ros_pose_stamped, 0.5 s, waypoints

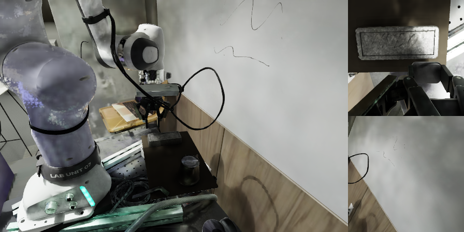R 266 158 120, -7 -9 -99, -98 22 5, 41. Camera 76 -414 499, 39 78 -49, 90 -44 0
pose: {position: {x: 0.2655, y: 0.1584, z: 0.1201}, orientation: {x: 0.626, y: -0.778, z: 0.013, w: 0.058}}
gripper: {position: 0.0406}

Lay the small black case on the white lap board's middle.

pose: {position: {x: 0.2878, y: 0.0295, z: 0.1217}, orientation: {x: 0.612, y: -0.787, z: -0.013, w: 0.077}}
gripper: {position: 0.0007}
